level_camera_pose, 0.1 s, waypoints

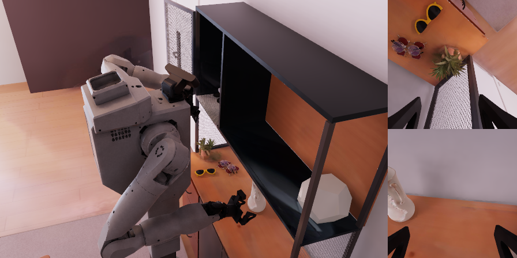R 257 1218 1110, 84 36 40, 43 0 -90, 89. L -15 1142 1770, 14 99 9, -84 7 54, 62. Base. Head 17 58. Camera 1521, 0 56 83, 100 0 0
R564804528584536540543500410089 L496785692514599509416507554062 B500500500 E500500

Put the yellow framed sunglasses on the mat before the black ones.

L498790691513599508418506557064
